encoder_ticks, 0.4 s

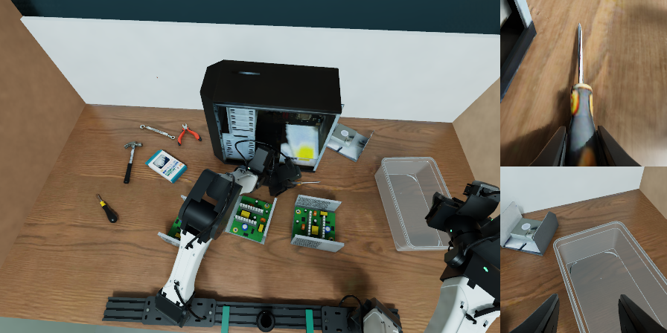R joints -41 55 52 -28 -23 -11, 274 -409 286, 85 -23 -47, -29 -96 -5, 39. L joints -27 134 82 1 41 37, 428 -76 18, 15 -79 -60, -98 -20 2, 20. Camera 6 48 870, 50 3 -87, 6 -100 0
1579,2670,2637,1726,1784,1927,39,1744,3577,2979,2061,2513,2472,20

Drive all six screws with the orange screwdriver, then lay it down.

1579,2670,2637,1726,1784,1927,39,1745,3577,2985,2055,2519,2474,38
